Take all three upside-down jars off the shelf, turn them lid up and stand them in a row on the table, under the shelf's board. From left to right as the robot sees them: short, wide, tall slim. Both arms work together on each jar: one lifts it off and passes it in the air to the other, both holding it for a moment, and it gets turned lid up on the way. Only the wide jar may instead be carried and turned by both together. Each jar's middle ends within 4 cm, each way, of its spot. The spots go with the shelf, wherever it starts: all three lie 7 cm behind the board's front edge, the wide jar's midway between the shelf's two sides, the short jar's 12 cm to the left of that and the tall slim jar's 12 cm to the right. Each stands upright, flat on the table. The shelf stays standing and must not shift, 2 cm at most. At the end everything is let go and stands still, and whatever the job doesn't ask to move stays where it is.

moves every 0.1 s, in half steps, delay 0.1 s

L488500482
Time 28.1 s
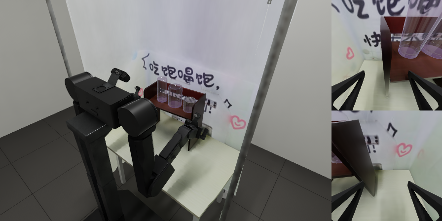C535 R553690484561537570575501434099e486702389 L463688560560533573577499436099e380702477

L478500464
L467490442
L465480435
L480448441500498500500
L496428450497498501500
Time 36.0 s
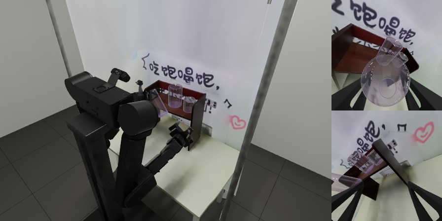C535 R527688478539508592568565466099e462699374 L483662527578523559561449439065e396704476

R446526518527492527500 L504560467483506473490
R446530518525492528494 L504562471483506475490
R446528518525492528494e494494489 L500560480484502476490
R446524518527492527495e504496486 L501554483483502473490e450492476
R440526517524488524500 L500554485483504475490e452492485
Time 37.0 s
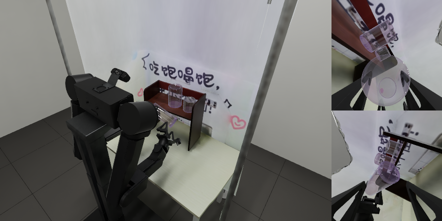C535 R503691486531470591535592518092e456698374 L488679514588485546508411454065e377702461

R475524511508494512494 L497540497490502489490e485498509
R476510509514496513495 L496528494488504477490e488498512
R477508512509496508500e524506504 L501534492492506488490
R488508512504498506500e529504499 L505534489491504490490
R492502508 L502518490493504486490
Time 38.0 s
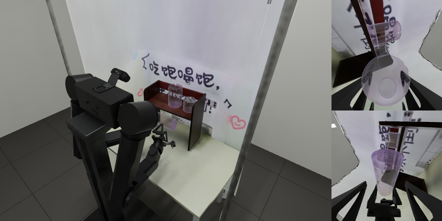C535 R497694488530464588524593529087e460699374 L487689511584468544481407469065e376702462

L508510492496502494490e504502515
L509504495e503500514
L507492494
L500494500
L498494499
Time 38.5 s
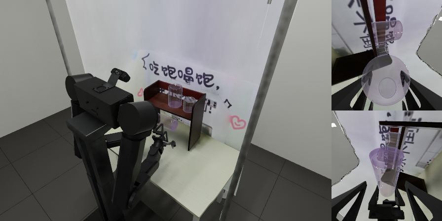C535 R497695488529464589525592529087e464699373 L488691510582465545476407472065e377702463

L500494500
hold
L501496498
L500496500
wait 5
R501498513
R502496525
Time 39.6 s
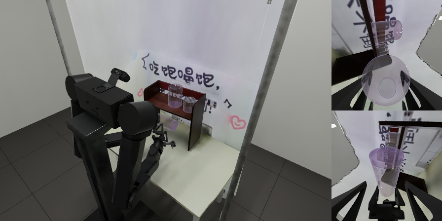C535 R497695488529465589525593529087e464699374 L488691510583465544476407471065e377702464

R505490537
R504484541
R501488527e518508519
R502490521e522506514
R502494521
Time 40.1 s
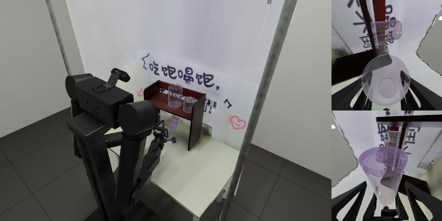C535 R498693495530464588524593529087e466701380 L488691510583465544476407471065e377702464

R509492519
R506492516
R505494513
R503494514e520502509
R504492517e522502510
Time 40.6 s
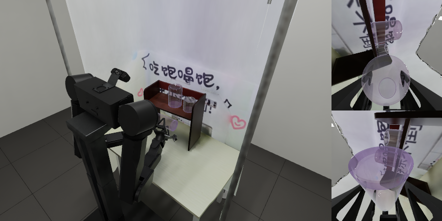C535 R500692499530465589524593529087e468702382 L488691510583465544476407471065e377702464

R502490516
R508496508
R504500502498500499460
R502500501498500499460
R501498498501500498460
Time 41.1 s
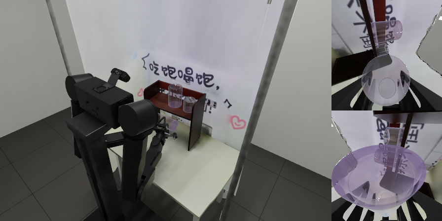C535 R500691502530465589524593529070e471702384 L488691510583466544477407471065e377702464

R503498499501500498460
R503500499501500498460
R502500501498500499460
R503502499
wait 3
L500500500500500500524
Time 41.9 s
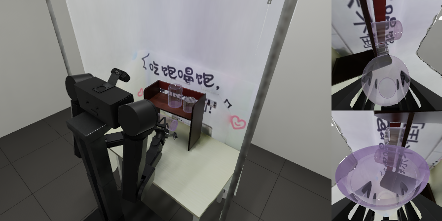C535 R500690502529465589524593529065e471702384 L488691510583465544477407471065e376702464

L500500500500500500524
L500500500500500500521
L502504501
R497496501 L502504501
hold
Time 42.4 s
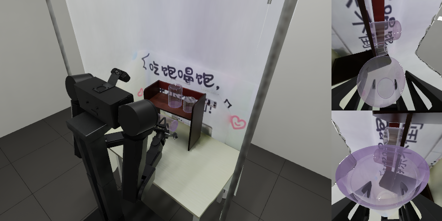C535 R500691502529466589524593528065e471702384 L488690510582465544476407471086e376702464

hold
L486508492
L472514483
R500504500499500497490 L454524475
R503508499495502496490 L438536466
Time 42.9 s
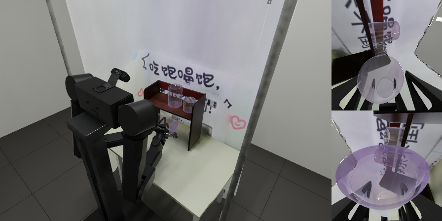C535 R500691502529465589525593528065e471702384 L486690509582463544474408471087e375702463

R505520498487504490490 L442528472504498511500
R509528495482506486490e515496487 L453518482506498516500
R516534489477508479490e517496481 L476490496513498521500
R514542489470508474490 L489476510517496527500
R515544487471510476490 L498446523522494525500
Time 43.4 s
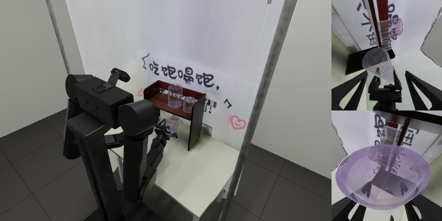C535 R501695502530473592538591514065e473702382 L478697503587475543489406469087e365699459

R516554483468510477490 L503428532525494522500
R516564479464510478490 L507420534526494520500
R515554480468510477490 L515432531526496526500
R518542488471510476490 L516442529523496528500
R518538493471510476490 L517438525522496525500
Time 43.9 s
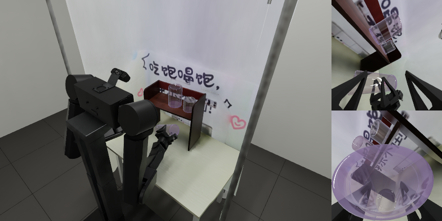C535 R505708500534492594557581486065e473701380 L481687510590493543516413452087e367699461

R519534497472510475490 L521440522522496525500
R517530505474508475490 L525438518520496524500
R515530515473508477490 L528440517520498524500e566516533
R515526526473508477490 L530438517520498524500
R512526533475508478490 L528446521517496525500
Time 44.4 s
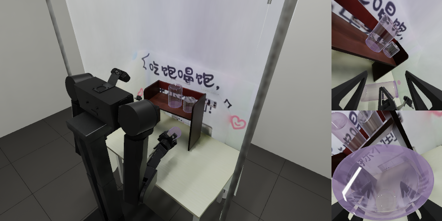C535 R511717499544508589571558460065e474702381 L486677516588511546541432439087e378702471

R507528534475508478490 L530446517518498523500
R508532532473508477490 L529448519519498526500
R508532532472508479490 L530450517518498528500
R513532536474506480490 L532450521519498526500
R515530540475506478490 L535456524518498528500
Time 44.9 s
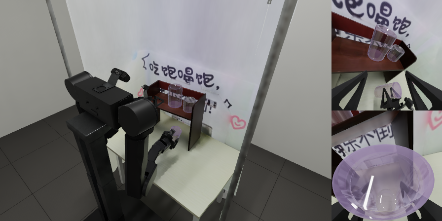C535 R516725505555519581576529442065e475704392 L491666522581527552558457431087e396702487

R528526551476506481490 L538470534518496530505
R533524560480504485490 L541478542516496529505
R524512550489502491490e540498557 L528492530511498520500e536474553
R527512547492502494490e544494554 L526496531510498517506e527476547
R532514551490500493490 L525500537512496523506
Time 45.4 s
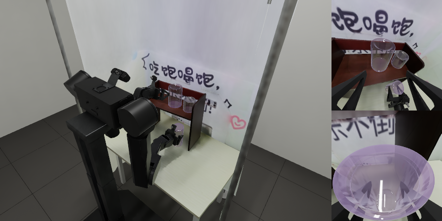C535 R523729515562524575575508435064e482704406 L499657529575535557565479427092e411695503

R546514549489502491490 L522500549514494523500
R545506552492502492490 L521496546513496521500
R534510548 L515504541511494520500
R528510541 L513504536510494517500
R528510530e531486538 L507506523506496511500
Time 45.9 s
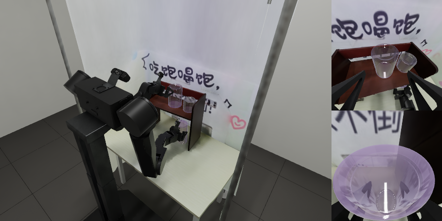C535 R532731526564525573575500434064e490701418 L504655537568541561568495427096e417690512

R524512524e529486533 L501510513501496507500
R516508522 L496512509
R511506514 L498510510
R507512510 L498508510
R505512509 L498508510
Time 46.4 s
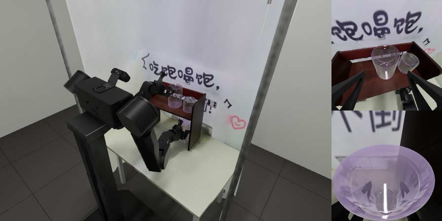C535 R537733531564525572574501433064e495699425 L505655538566542562569498428096e418688513

R509512510 L497506507
R504506511e518492514 L498504505e497506492
R500508509e516492514 L498502504e498506490
R498506510498496495490
R506510501
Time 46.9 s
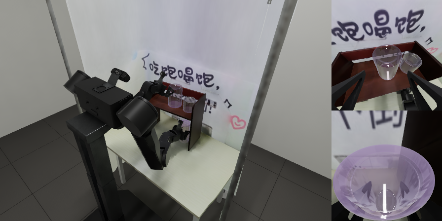C535 R537736532564525572574502433064e496698427 L505656539565542563569500428096e418688513

R504506500
R504504502
R502504501
R502504501 L502504496
L502502496
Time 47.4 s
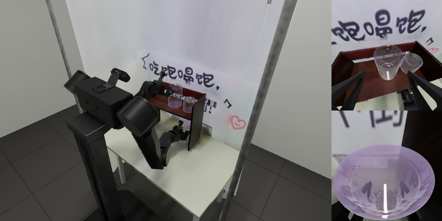C535 R537736532564525572575500433064e497697428 L504656540565542563570500429096e418688513

hold
hold
hold
hold
R501500498500500500518 L510506507
R501500498500500500518 L520514515
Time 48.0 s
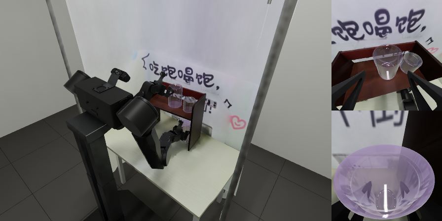C535 R537737533564525572575500434065e497697428 L505656540565542563570500428096e418689513

R501500498500500500517 L531524524
L539526530
L538526532
L533516530
Re513496501 L520508520
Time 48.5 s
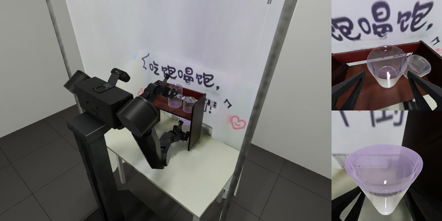C535 R538737533564525572575500434081e497697428 L511662546564542564570501429096e420688513

Re515496500 L518506514
R503492503 L520504515
R504488506 L517502512
R503494503 L512500512
R498496504 L513500510e502488516
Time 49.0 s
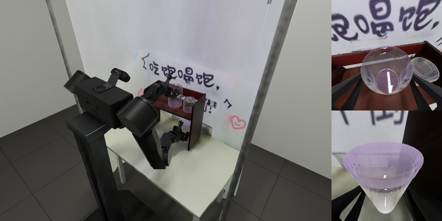C535 R537737532564526572575499434081e499697428 L515664549564543564571501429096e421687514

L515500511e503486519
L511496509
R497498503 L510502507
L512506507
Re513496501 L511504509
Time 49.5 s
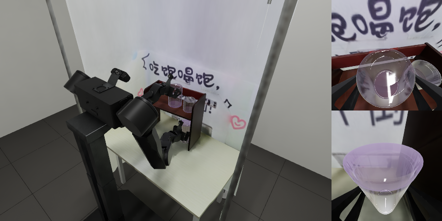C535 R538737532564526572575500434081e499697428 L517665551564543564571500429096e422686515

Re513496501 L507498505502502501460
R502496501 L503494503502502501460
R506500496 L504494502501502498460
R504504495 L504494502501502498460
R502504495 L502496501500502500460
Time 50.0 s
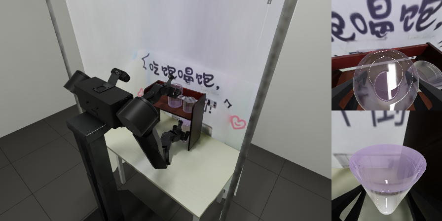C535 R537737533564526573575500434081e500696428 L518666552564543564571500429087e423686515

R502504496 L502494501
L502494501
hold
hold
hold
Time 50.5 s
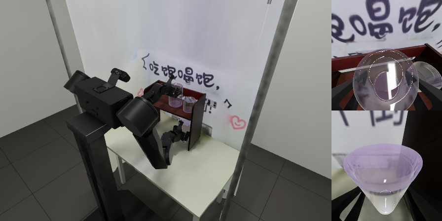C535 R538737532564526572575500434081e501696428 L519665552565542563570500429087e423685516

R489500491 L495492496
R482498481 L491484492
R465496465 L479472478502500496490
R453504449 L466462463500502491490
R446502444 L454466449499502487490
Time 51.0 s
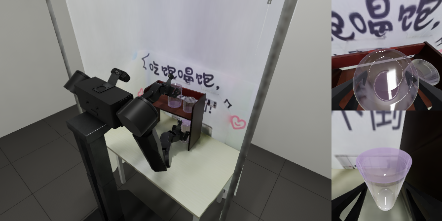C535 R535735529565525572574500433081e499698424 L516663549565544562570499428087e422686515

R447490446 L445482441497502488490
R454482456 L450492441498502490490
R454482456504498502500 L451486443499500488490
R455482452503498503500 L448486440496500485490
R453482449505498504500 L445490437494502484490
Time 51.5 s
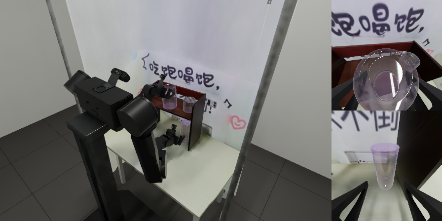C535 R524733517564525572575501433081e494701411 L506660537569540560569491428087e416691510

R467488466 L463494455498502490490
R470484465508496508500 L464496458495502487490
R468476453514494513500 L455500452491502481490
R475482456511496509500 L460504456492502483490
R483488455513496515500 L472518464487504481490
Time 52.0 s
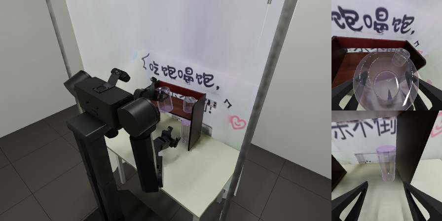C535 R516728508560524576577510436081e491702398 L496660527574536557566479428087e408697500

R488476462523494521500 L482520472484504471490
R496464448530494522500 L474532475481502468490
R493476442526492525500 L474544480478502471490
R494476445524494524500 L474538489481498470490
R496470448525494522500 L477534488480500467490
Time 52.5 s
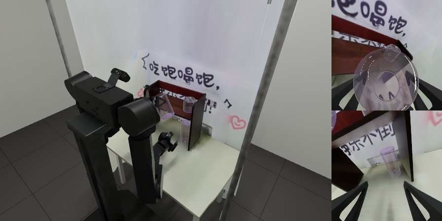C535 R511723498549518586577538448081e490700383 L494667519585522548552452430087e395702488

R492470448527494523500 L475540487479500469490
R493474447525494522500 L477544492480498471490
R493476447525492522500 L481550494479500473490
R493476447525492522500 L484554497480500476490
R495476452523494521500e493480451 L484552502480498476490
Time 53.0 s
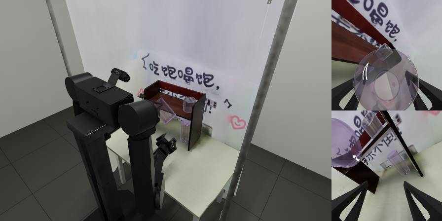C535 R507715488538504592569566469081e490696369 L492673514591501542529426439087e381703474

R491476461525494522500e489484460 L487550501479500473490
R490472478526494525505 L489552500479502473490
R492476488523492523505 L488556501478502475490
R492474499523492521507 L488556501478500475490
R490476507523492521505 L489556500478500475490
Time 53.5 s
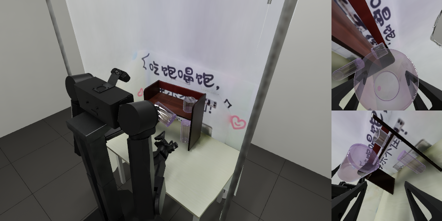C535 R503706483530488594553584494085e490693363 L490679512590480539501412453087e375702468

R488478512523492523507 L492556499477502477490
R488476519523492521505 L494552499479502478490
R486484516516496514500 L496540500488500488490
R487492514512496512505 L500532500490498493490
R489492510513494515505 L498516499491498490490
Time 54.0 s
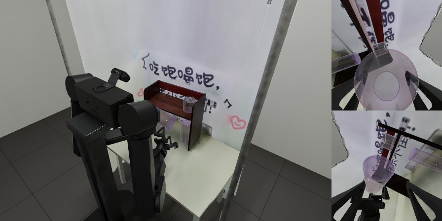C535 R501699485528474592539591514093e490694365 L488688511586469540482408465087e374702467

R489492515512496512500 L499514497490500489490
R490492513509498510500e484510517 L501516498491500492490
R488492512509496510500 L503510497495498498490
R492492509509498508500 L503504499
R493494510509498508500 L503496499
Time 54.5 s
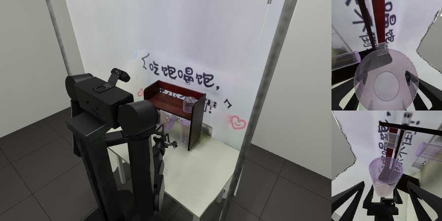C535 R499696486527468591529592524096e489696368 L488691511585466541477407470087e375702466

R493494510509496510500 L501496498
R494500508504498506500 L502496496
R496504505
R496504505
R496504505
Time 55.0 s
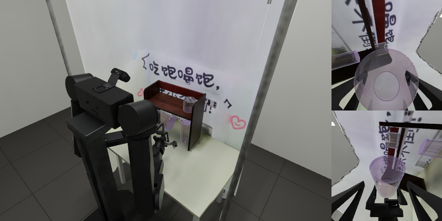C535 R498694487527465590525593529096e489696369 L488691510584466542476407471087e376702465

R496504505
R496504505
R497502503
hold
hold
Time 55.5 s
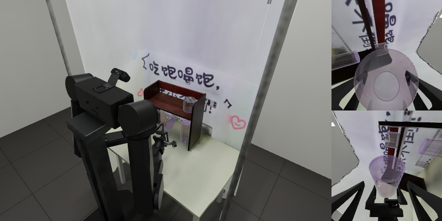C535 R498695488528465590524593529096e488697370 L488691511584466542476407471087e376702465

hold
R498498514
R497496527
R499490537
R501488538
R505488533
R507488529
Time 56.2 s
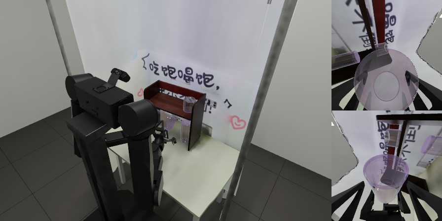C535 R498693494528465589524593529096e488699375 L488691511584466542477407471087e376702465

R505492518
R504492515
R504496515
R505492518
R507492514
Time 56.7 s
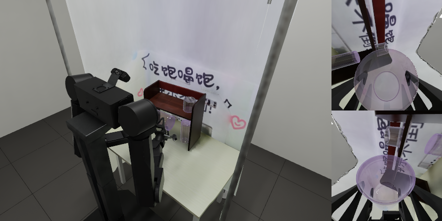C535 R499691499527465590525592529096e489700380 L488691511584466542477407471087e376702465

R506494511
R506496511
R505494513
R503494512
R502498505500500500460
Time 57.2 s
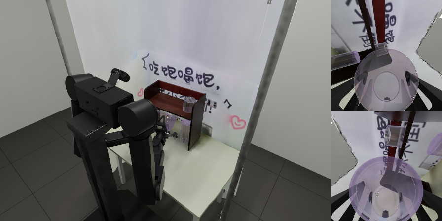C535 R500690502527465589525592529096e489700382 L488691511584466542477407471087e376702465

R501500503500500500460
R502498501500500500460
R502498501500500500460
R502498501502500501460
hold
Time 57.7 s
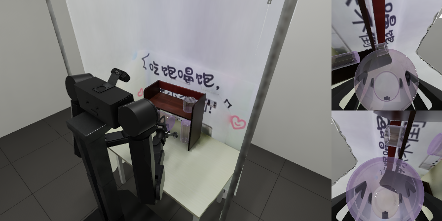C535 R500690502527465590525593529087e490700383 L488691511584466542477407471087e376702465

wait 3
L500500500501502498514
L500500500501502498515
L500500500500500500513
hold
hold
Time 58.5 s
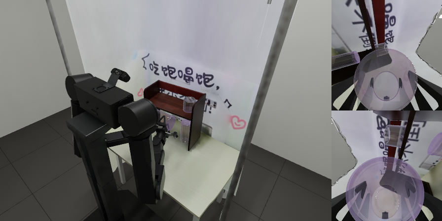C535 R500690503527465590525592529087e490701383 L488691511584465542476407471099e376702465

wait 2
L485506494
L471512485
R498502499496500498490 L450524476
R498506499495500496490 L433530473
R501506498 L450520485
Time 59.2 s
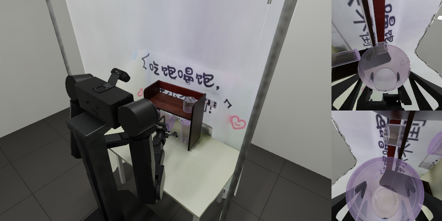C535 R500691503527466590525593528087e490701383 L483693507583464542475407472100e372701462

R500514500491500490490 L447518501
R498524499486502483490 L436512511
R501518498488502488490 L442514514
R503530499483502484490 L444518517
R500538500476502474490 L446506529
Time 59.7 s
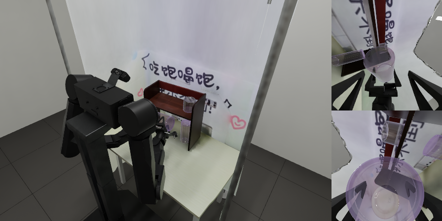C535 R499694504525471592534592520087e490700383 L470696506584465542475407472100e361697461

R500546500473502471490 L457506527
R498544499473502471490 L477506512
R495544502473502471490 L496502500
R495542502473502471490 L496500500
R496540505473502471490 L496502500
